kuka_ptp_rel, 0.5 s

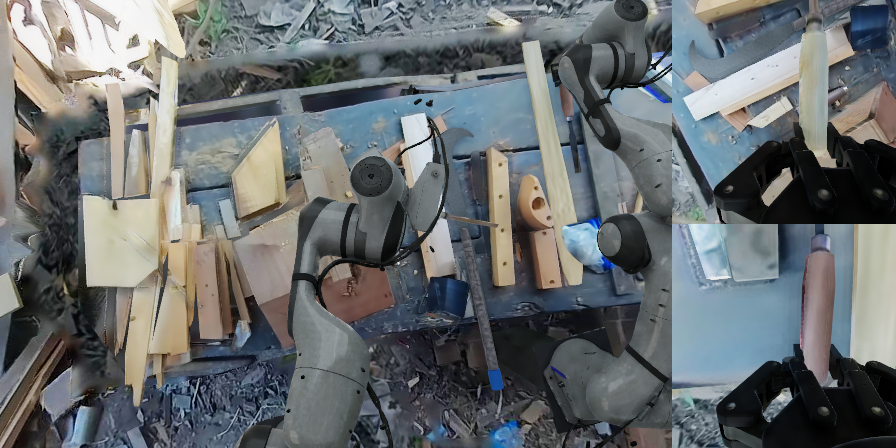R joints -18 72 11 -41 -12 105 -2, 747 -564 15, -12 2 -99, 16 99 0, 32. L joints -31 17 -1 -99 -15 117 -88, 524 0 258, -10 -21 -97, -88 48 -1, 29. Camera 450 156 1424, 6 -1 -100, -26 -97 0

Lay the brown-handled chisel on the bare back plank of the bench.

R: PTP_REL {A1 0.20, A2 0.22, A3 -0.50, A4 0.48, A5 0.50, A6 -0.23, A7 -0.08}
R: GRIP(0.0)
L: PTP_REL {A1 0.76, A2 -0.10, A3 -0.87, A4 -0.20, A5 0.27, A6 0.12, A7 -0.16}
L: GRIP(0.0)
